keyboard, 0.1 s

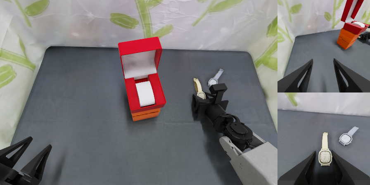R 252 538 210, -13 55 82, 99 1 15, 45. L -252 383 15, 32 40 86, 94 0 -35, 57. Base. Camera 552, 0 92 39, 100 -1 0

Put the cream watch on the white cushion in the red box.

R> a1 x13
